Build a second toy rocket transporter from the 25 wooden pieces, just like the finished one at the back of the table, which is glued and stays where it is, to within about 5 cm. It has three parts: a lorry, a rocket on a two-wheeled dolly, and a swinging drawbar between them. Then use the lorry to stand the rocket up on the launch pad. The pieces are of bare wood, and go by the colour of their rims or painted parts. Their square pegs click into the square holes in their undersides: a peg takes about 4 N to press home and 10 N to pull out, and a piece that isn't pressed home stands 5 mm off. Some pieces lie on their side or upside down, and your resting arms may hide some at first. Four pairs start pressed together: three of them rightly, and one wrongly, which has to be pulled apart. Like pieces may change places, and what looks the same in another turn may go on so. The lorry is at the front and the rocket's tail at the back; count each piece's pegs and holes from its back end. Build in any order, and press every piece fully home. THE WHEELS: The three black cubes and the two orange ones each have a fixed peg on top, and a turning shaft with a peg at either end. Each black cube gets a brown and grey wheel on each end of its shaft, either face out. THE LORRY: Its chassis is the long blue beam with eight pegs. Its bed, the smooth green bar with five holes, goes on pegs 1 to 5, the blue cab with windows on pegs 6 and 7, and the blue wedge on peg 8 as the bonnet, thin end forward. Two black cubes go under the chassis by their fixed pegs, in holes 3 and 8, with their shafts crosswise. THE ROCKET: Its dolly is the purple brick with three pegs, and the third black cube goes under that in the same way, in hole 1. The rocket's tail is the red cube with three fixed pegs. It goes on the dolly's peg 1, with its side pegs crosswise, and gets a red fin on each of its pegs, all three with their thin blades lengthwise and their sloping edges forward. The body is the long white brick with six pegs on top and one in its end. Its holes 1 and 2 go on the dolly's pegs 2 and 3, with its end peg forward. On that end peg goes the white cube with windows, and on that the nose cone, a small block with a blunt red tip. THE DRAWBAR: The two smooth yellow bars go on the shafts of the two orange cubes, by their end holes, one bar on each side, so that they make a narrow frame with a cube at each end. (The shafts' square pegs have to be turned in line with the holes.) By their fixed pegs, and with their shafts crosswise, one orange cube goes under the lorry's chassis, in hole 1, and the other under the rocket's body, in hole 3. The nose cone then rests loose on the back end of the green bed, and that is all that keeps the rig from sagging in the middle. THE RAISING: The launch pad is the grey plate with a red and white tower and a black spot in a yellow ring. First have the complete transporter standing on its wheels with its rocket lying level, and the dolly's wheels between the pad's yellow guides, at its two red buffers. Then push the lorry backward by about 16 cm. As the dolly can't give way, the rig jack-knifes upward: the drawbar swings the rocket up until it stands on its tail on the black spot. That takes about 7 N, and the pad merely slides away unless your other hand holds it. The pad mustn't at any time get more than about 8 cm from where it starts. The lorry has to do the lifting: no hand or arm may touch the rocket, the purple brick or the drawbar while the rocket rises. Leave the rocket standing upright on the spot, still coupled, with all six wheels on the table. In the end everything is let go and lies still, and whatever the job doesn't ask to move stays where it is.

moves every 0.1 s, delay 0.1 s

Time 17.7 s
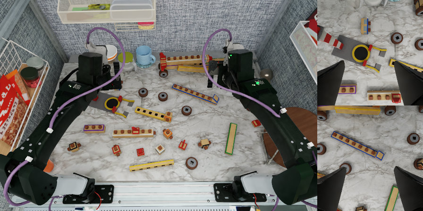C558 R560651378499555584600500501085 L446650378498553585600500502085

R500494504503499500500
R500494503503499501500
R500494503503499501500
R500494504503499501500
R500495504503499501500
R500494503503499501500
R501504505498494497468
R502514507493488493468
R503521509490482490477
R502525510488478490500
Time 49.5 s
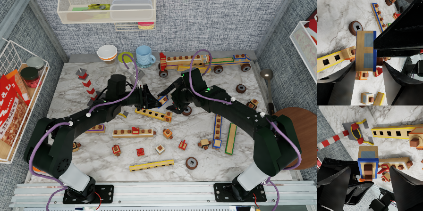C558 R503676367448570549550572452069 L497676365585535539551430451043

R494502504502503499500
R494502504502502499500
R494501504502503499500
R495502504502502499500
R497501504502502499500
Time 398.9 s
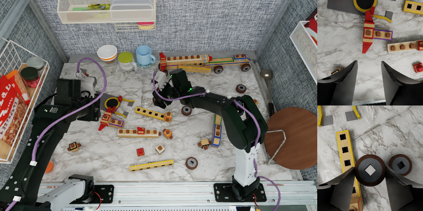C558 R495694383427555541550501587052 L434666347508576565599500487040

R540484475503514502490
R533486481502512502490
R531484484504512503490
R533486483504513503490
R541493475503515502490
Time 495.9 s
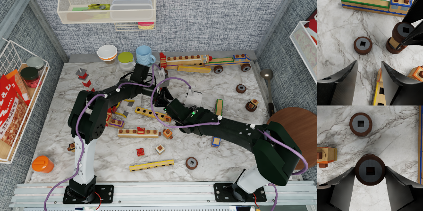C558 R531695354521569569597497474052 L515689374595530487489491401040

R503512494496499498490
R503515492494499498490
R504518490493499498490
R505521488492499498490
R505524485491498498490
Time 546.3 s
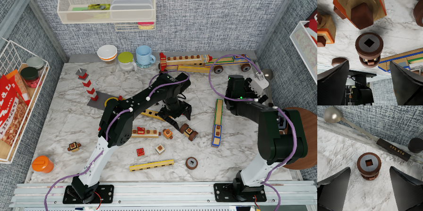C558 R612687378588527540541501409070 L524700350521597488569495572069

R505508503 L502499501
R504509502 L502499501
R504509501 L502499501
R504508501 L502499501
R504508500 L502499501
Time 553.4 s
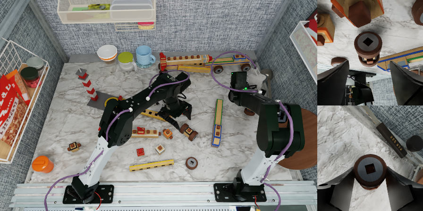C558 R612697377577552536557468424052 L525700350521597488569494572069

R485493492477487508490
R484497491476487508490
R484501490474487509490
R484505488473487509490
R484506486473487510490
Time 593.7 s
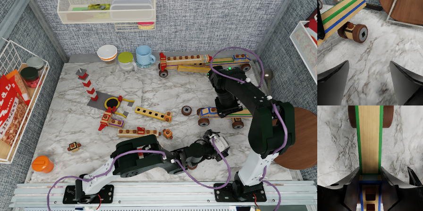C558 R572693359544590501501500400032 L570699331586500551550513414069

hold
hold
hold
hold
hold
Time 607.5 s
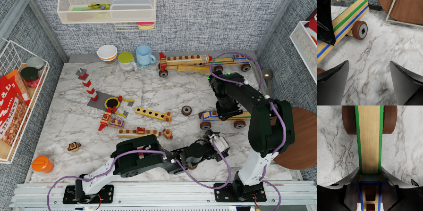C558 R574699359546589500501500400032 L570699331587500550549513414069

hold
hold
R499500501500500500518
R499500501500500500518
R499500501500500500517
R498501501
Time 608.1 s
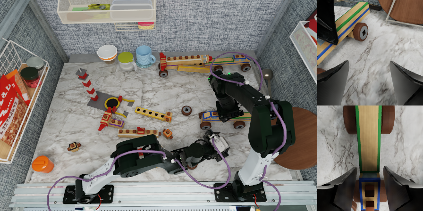C558 R575699359547588501502500400048 L570699331587500550549513414069

R497502502
R497502502
R497502502
R495491501 L490493507501498504484
R493480501 L481486514502495508484
R492472501 L470480521503493513488
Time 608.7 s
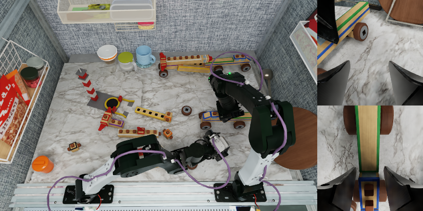C558 R575698359547588500501500400049 L570700331586502550550514414060

R491470500 L462470525504491515500
R491477496 L466469522504492512500
R492480495 L463475521504492514500
R492481494 L459488520503492517500
R493484496 L461500515501493518500
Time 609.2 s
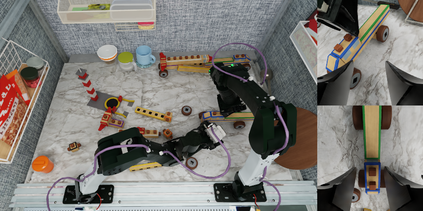C558 R573687360547588501501501400049 L560689340582509557554523419054

R493484497 L458498517501492519500
R493486496 L456494517501492518500
R494488497 L459495513501493516500
R494498498 L455494514500492517500
R495508498 L452496515500492518500
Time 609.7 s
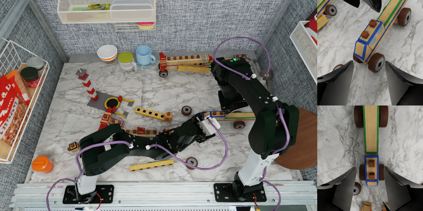C558 R573681359547588501501501400049 L548686346574521564556534424054

R495511499 L456500511499493517500
R495511499 L452501512499493518500
R494511499 L449502511499493518500
R494511500 L453504508498494517500
R494510500 L449503508498494517500
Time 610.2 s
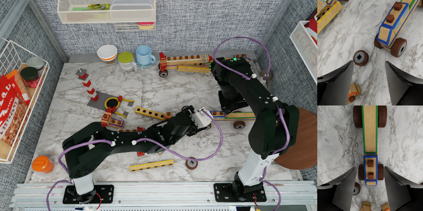C558 R573681359547588501501501400049 L535683352565533569555542428054

R494510500 L448502508497494518500
R495510500 L451504505497495517500
R494510500 L447505505496494518500
R495510500 L445506503496494518500
R495510500 L447507502495495517500
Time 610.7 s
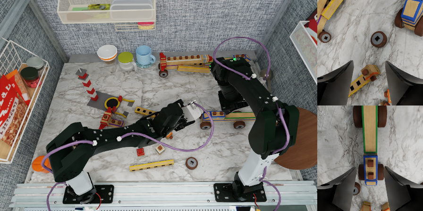C558 R573681359547588501501501400049 L519681357553545572552549430054

R494510500 L444507501495495517500
R495510500 L443507500494495518500
R495510500 L446509498494496517500
R494510500 L444509496492496518500
R494510500 L443509494492496517500
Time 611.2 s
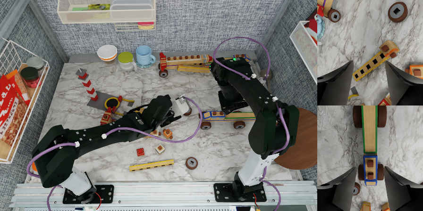C558 R573681359547588501501500400049 L504680360542554573550553432054

R494509501 L444509492491497517500
R494509501 L445507491491498516500
R494509501 L445508488489498515500
R494509501 L446509487489499515500
R494509501 L446508485488499514500
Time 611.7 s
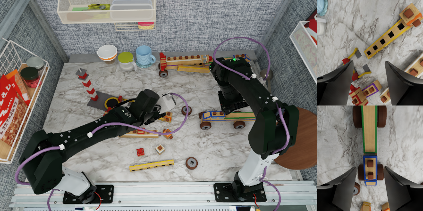C558 R573681359547588501501500400049 L485680361527565571547555431054

R495509500 L446507484487499514500
R496508500 L447507483487499513500
R498506500 L447506481486500513500
R498504501 L448504480486500512500
R498504500 L449503478486501511500
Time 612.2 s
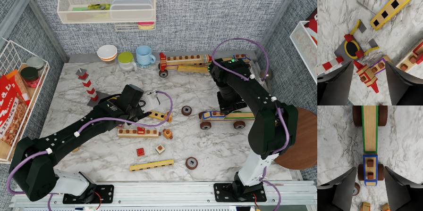C558 R572682359547588501501501400049 L466681359514577563543552427054

R498504500 L465501482489501508500
R498504500 L466501480488502507500
R498504500 L465501479487502506500
R498504500 L456501478486501507500
R498504500 L466498481490501505500
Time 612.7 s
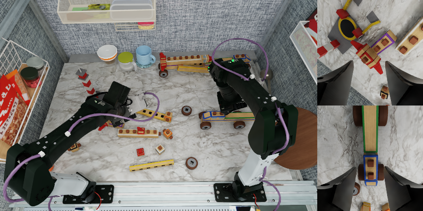C558 R572682359547588501501501400049 L450682355505585552541546421054

R498504500 L468499479489502505500
R498504499 L469502476487502504500
R498504499 L461504473485501504500
R498504499 L456505471483500504500
R499503499 L457506468483502503500
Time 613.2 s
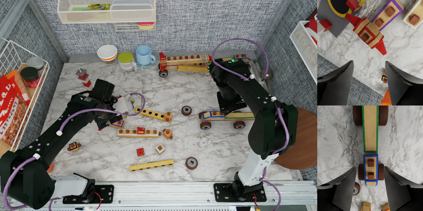C558 R572682359547588501501501400049 L435683351498591542542539418054

R499503499 L462507467482503502500
R499503499 L464510465482503501500
R499503500 L466513463482503500500
R499503500 L466516461481503498500
R500502500 L478515467484504498500
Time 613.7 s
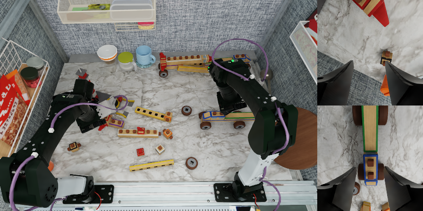C558 R572682359547588501501501400049 L417685343494596527545526415054

L481520464483504497500
L485524462482504496500
L483527461481503495500
L487523465483502496500
L494523469484504495500
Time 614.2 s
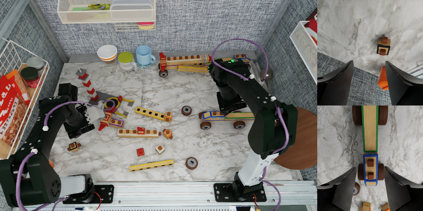C558 R572683359547588501501501400049 L408689337494598517547518413054

L499523472485504494500
L499523472486503494500
L498522472486502494500
L501519474488502495500
L504518478490503495500
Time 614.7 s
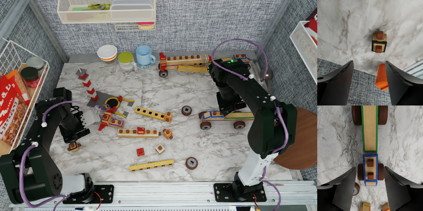C558 R571683359546589500501500400049 L403694333496599509547510412054

L507519480491502495500
L508519483492502495500
L508519485493502496500
L507517485493502496500
L507514485493501496500
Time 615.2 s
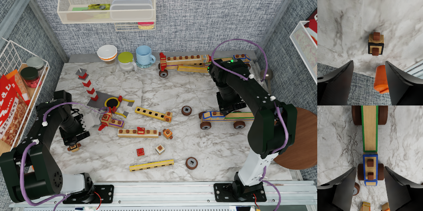C558 R571683359546589500501500400049 L403697331497600507546507411054

L507511486493501496500
L507510485493501496500
L507509485493501496500
L507509485493501496500
L507509485493501496500
L507509484493501496500
L507509484493501496500
L507509485494501496500
L507509485494501496500
L507509485493501496500
L507509484493501496500
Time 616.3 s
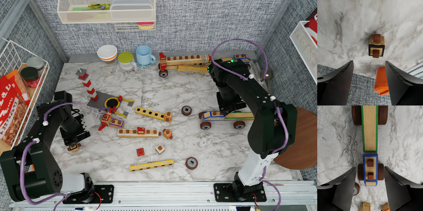C558 R571683359546589500501500400049 L403698332497600507545508411054

L507509483493501496500
L507517486493501496500
L507523488493502496500
L507525489493502496500
L506525489494502496500
L506522489495502496500
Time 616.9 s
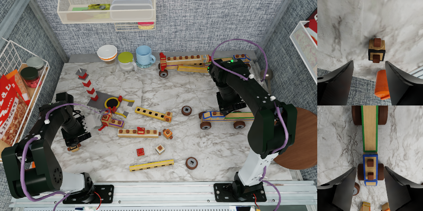C558 R571683359546589500501500400049 L403702332497600506545506411054

L507520489495502496500
L507520488494501496500
L507519487494501496500
L507519486494501496500
L508519485494501496500
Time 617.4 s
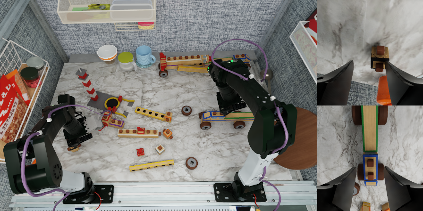C558 R571683359546589500501500400049 L402706333497600507545507411054

L508518485494501496500
L508518484494501496500
L508518485494501496500
L508518484494501496500
L508518485494501496500
L508518484494501496500
L508518485494501496500
L508518484494501496500
L508518484494501496500
L508518484494501496500
L508518484494501496500
L508518484494501496500
L508518484494501496500
L508518485494501496500
L500500500500500500500
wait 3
L502494497499500499500
L504486494497500498500
L505481491496501498500
L507477486494501497500
L509481479492501496500
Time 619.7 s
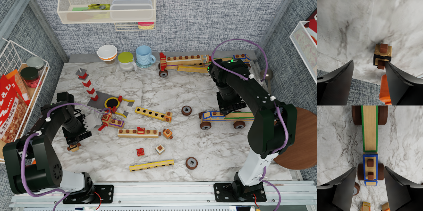C558 R571683359546589500501500400049 L402703335496600509545510411054

L510483476491501496500
L510492477492501496500
L509499481493501496500
L508505484494501496500
L508507485494501496500
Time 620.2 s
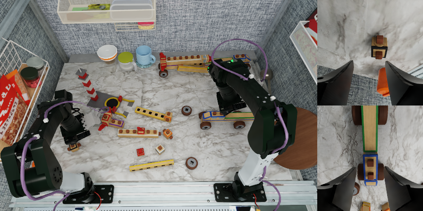C558 R571683359546589500501500400049 L402699333497600506545507411054

L508507485494501496500
L508507485494501496500
L508507485494501496500
L508507485494501496500
L508506485495501497500
L506504488495501497500
L504502491497501498500
L503499495
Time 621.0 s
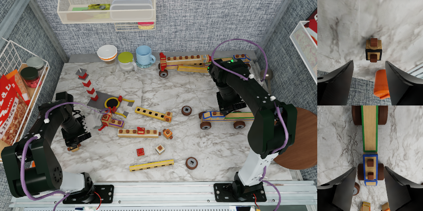C558 R571683359546589500501500400049 L404701331499600503545503411054

L502499495
L502499495
L502499495
L501499495
L501499495
L501499495
L501499495
L502499495
L501499495
L501499497
L501499497
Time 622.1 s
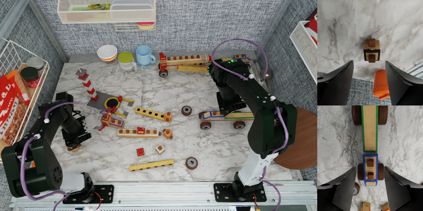C558 R571683359546589500501500400049 L404701330500600502544502410054

L501499498
L501499498
L501499498
L501499498
L500499498
hold
hold
hold
hold
hold
L500499500
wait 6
L500507501
L500514500
L500516500
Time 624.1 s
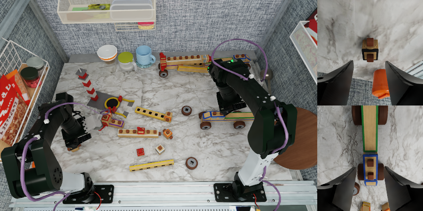C558 R571683359546589500501500400049 L404701329501600501544501410054

L499517502
L498515506
L498515507
L498516506
L498515506
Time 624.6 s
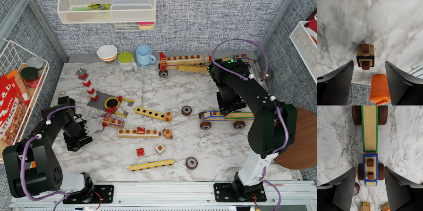C558 R571683359546589500501500400049 L405705328501600501544500410054

L498515505
L498515505
L499512505
L499509505
L499506505
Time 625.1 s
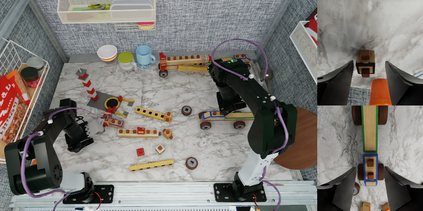C558 R571683359546589500501500400049 L405709328501600501544500410054

L499506504
L499506503
L499506503
L499506503
L499506503
L499505503
L499506503
L500505502
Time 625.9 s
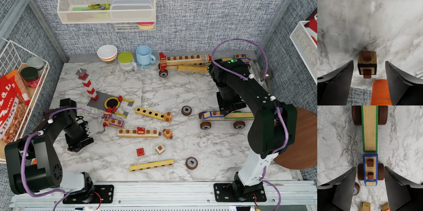C558 R571683359546589500501500400049 L404709329501600501544501410054

L500504502
L500503502
L500503502
L500503502
L500503502
L500503502
L500503502
L500503501
L500502501
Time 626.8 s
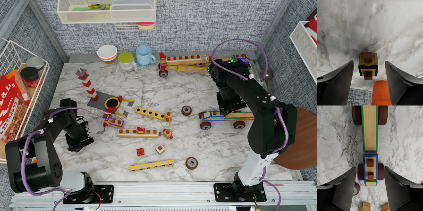C558 R571683359546589500501500400049 L404710329501600501544501410054

hold
hold
hold
L500500500500500500460
L500500500500500500460
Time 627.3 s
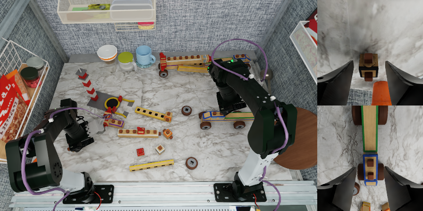C558 R571683359546589500501500400049 L404710329501600501544501410049

L500500500500500500460
L500500500500500500469
L500500500500500500469
L500500500500500500469
L502485500
L504470499501500499490
L517465498507499496490
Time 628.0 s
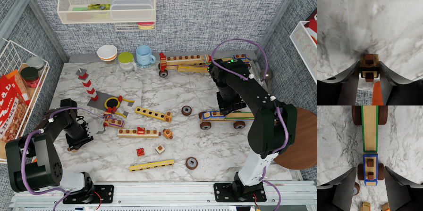C558 R571683359546589500501500400049 L405710329501600501544500410031

L529461499514498494490
L536466498516498493490
L544475494515498489490
L547485488511497486490
L543491488509497486490
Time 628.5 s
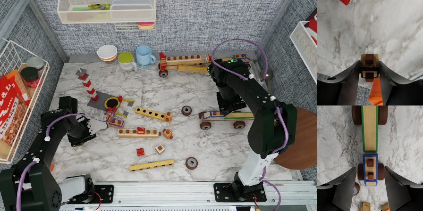C558 R571683359546589500501500400049 L414698330507598519543514411031

L545490490510497485490
L546489492511497483490
L542490493510497484490
L544489496511498482490
L546488499512499481490
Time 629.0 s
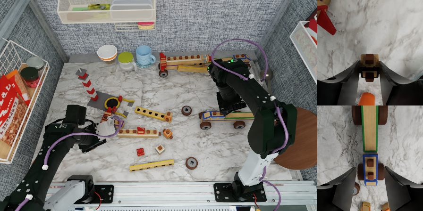C558 R571683359546589500501500400049 L431695325524592531544518412031

L543489500511500482490
L546488501511501480490
L547487502510501479490
L543488503509501480490
L545487503508502479490
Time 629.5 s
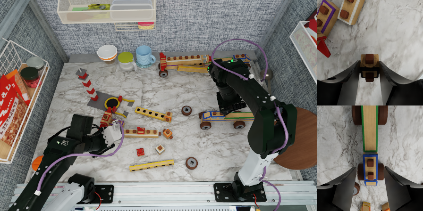C558 R571683359546589500501500400049 L445693322541582539543520412031

L548485504509503477490
L543485504509503479490
L547483504508505478490
L549481505508506476490
L540482506507505480490
